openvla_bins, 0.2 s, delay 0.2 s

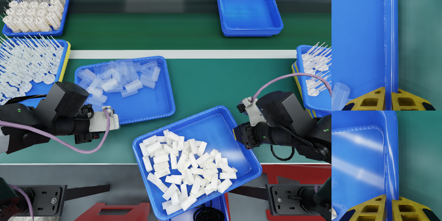R 229 66 546, -31 8 95, 91 -27 32, 4. L -199 45 556, 34 9 94, 16 98 -15, 4. Camera 565, 0 -36 -93

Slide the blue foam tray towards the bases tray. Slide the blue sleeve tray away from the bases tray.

129 133 127 128 130 130 0 128 123 129 130 131 130 0
